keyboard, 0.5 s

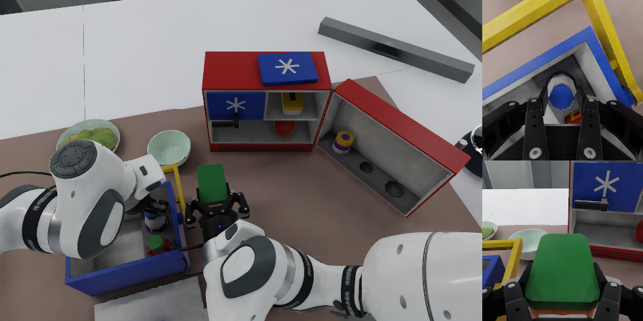R -65 659 353, -19 30 94, 98 0 20, 67. L -222 715 324, 7 98 20, 97 -2 -24, 43. Camera 834, 0 83 55, 100 0 0

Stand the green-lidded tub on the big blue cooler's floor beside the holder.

R> x40 L> d27 r56 w18 k3 q4 l1 x1
